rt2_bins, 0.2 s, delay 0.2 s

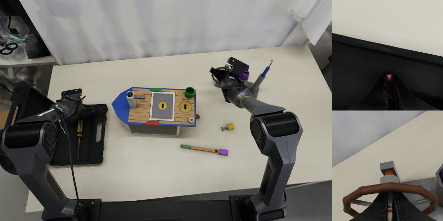R 551 -289 113, 79 -20 -57, -41 -88 -26, 5. L 415 367 25, 29 21 -93, 27 -95 -13, 6. Camera 0 -11 866, 45 0 -90, -3 -100 -1

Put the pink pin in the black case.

0 128 128 128 128 128 128 208 128 128 128 128 128 128 205
